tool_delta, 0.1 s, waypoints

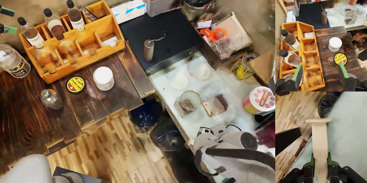R 346 1033 128, -13 99 6, 42 0 91, 28. L -422 519 481, 68 69 25, 34 0 -94, 77. Camera 1051, 0 92 39, 100 0 0

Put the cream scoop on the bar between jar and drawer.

R530515441500500498472 L500501500500500500501
